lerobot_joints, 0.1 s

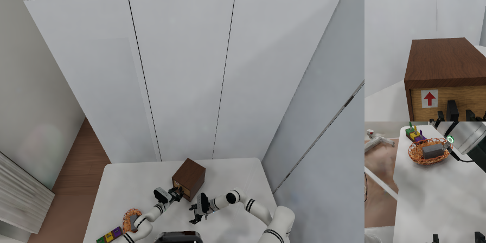R joints 37 77 -134 -89 99 51 -61, 295 -69 132, 1 62 -79, 100 -2 0, 59. L joints -16 -115 124 87 165 24 172, 438 1 133, 68 -54 -50, -62 -78 0, 38. Camera -48 -35 1271, 69 -1 -72, -4 -100 -3
{"right_j1.pos": 36.7, "right_j2.pos": 77.4, "right_j3.pos": -133.8, "right_j4.pos": -88.5, "right_j5.pos": 99.2, "right_j6.pos": 50.6, "right_j7.pos": -60.9, "right_grip.pos": 98, "left_j1.pos": -15.6, "left_j2.pos": -115.0, "left_j3.pos": 124.5, "left_j4.pos": 87.1, "left_j5.pos": 164.7, "left_j6.pos": 24.4, "left_j7.pos": 171.9, "left_grip.pos": 63}

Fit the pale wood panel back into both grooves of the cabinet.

{"right_j1.pos": 36.7, "right_j2.pos": 77.4, "right_j3.pos": -133.8, "right_j4.pos": -88.5, "right_j5.pos": 99.2, "right_j6.pos": 50.6, "right_j7.pos": -60.9, "right_grip.pos": 100, "left_j1.pos": -10.7, "left_j2.pos": -112.9, "left_j3.pos": 124.7, "left_j4.pos": 94.6, "left_j5.pos": 163.7, "left_j6.pos": 27.8, "left_j7.pos": 173.8, "left_grip.pos": 100}
